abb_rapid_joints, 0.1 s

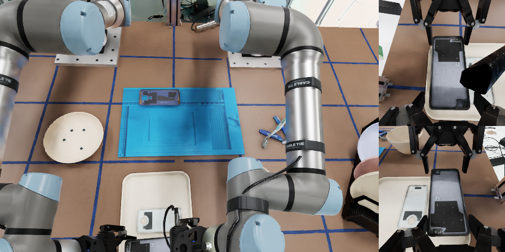R joints 88 -31 46 -101 -51 -96, 842 -109 88, -3 64 -76, 100 4 0, 74. L joints -98 -150 -41 -73 62 78, 837 2 90, 2 -47 -88, -100 -5 0, 86. Camera 853 -12 814, -48 7 -88, 4 100 7
T_ROB_R: MoveAbsJ [87.7,-31.3,45.7,-101.2,-50.5,-96.4], vmax, fine, tool0;
T_ROB_R: g_MoveTo 73.7;
T_ROB_L: MoveAbsJ [-97.7,-150.5,-41.1,-72.6,61.8,78.1], vmax, fine, tool0;
T_ROB_L: g_MoveTo 85.6;

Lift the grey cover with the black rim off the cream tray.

T_ROB_R: MoveAbsJ [87.8,-31.5,45.9,-100.7,-50.5,-96.2], vmax, fine, tool0;
T_ROB_R: g_MoveTo 33.2;
T_ROB_L: MoveAbsJ [-97.3,-149.0,-40.8,-74.9,64.0,78.7], vmax, fine, tool0;
T_ROB_L: g_MoveTo 88.6;
